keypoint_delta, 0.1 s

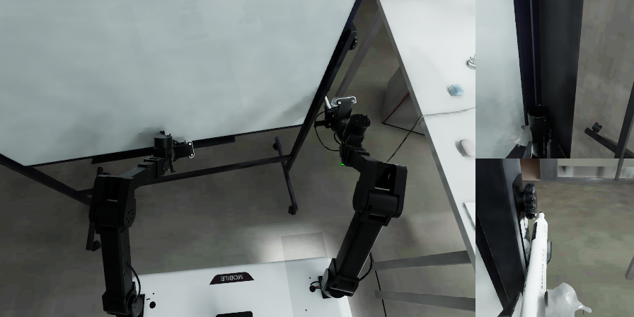R 332 762 584, -17 23 96, 98 1 18, 15. L -301 920 505, -14 71 69, 11 70 -70, 13. Camera 865, -1 90 44, 100 2 0

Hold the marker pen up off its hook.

R501491500515497503485497498 L500491493499490510502508492
